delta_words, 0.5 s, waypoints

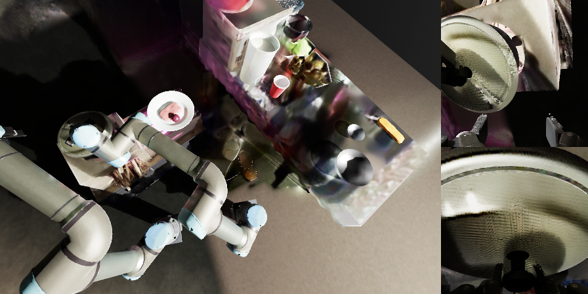R -570 774 334, -61 71 36, -50 0 -87, 35. L -710 665 252, 11 88 46, -86 32 -39, 65. Camera 1185, 8 94 34, 100 -9 0

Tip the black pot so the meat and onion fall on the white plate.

R up 1 tipaway 0 open 27 L right 0 open 1
